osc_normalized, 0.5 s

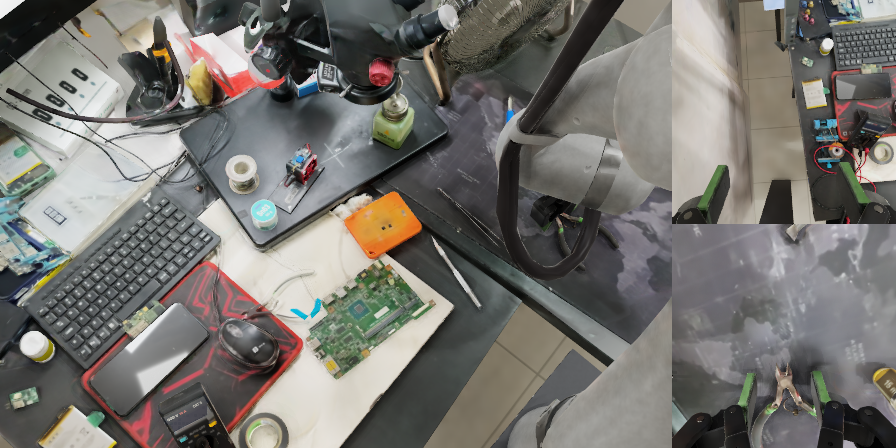R 227 -602 18, 0 0 -100, -17 -99 0, 52. L 347 236 387, 47 3 -88, 0 -100 -3, 91. Camera 136 -3 958, 31 -32 -89, -72 -70 0

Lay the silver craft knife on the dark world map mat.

[0.064, 0.205, 0.223, 0.002, -0.010, -0.044, 0.02, 0.000, 0.000, 0.000, 0.000, 0.000, 0.000, -1.00]
